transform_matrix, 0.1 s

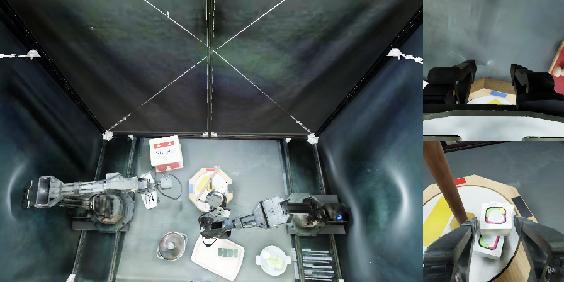R 84 -50 86, 87 -27 -40, -29 -96 1, 46. L 52 239 157, 5 -20 -98, 95 30 -1, 45. Camera -206 -10 1247, 44 0 -90, 2 -100 1
right matrix: 0.390 -0.291 0.874 0.084 -0.106 -0.957 -0.272 -0.050 0.915 0.014 -0.404 0.086; gripper: 0.046
left matrix: -0.300 0.953 0.050 0.052 0.932 0.304 -0.199 0.239 -0.205 -0.013 -0.979 0.157; gripper: 0.045

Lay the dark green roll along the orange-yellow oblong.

right matrix: 0.394 -0.290 0.872 0.065 -0.111 -0.957 -0.268 -0.043 0.913 0.009 -0.409 0.097; gripper: 0.045
left matrix: -0.240 0.971 -0.020 0.029 0.944 0.228 -0.240 0.220 -0.228 -0.077 -0.971 0.135; gripper: 0.058
